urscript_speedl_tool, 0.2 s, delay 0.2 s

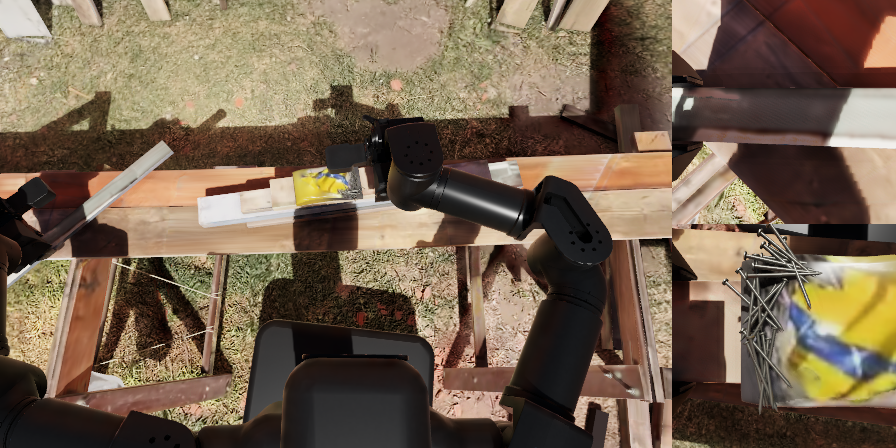R 108 901 342, 0 100 0, -13 0 99, 66. L -677 975 211, 0 100 0, 70 0 -72, 40. Camera 1015, 0 97 26, 100 0 0

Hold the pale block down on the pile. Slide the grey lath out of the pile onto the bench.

speedl(in_tool([0.000, 0.000, 0.000, 0.00, 0.00, 0.00]), a=5) # right
rq_move(194) # right
speedl(in_tool([-0.004, 0.000, 0.017, 0.00, 0.00, 0.00]), a=5) # left
rq_move(255) # left
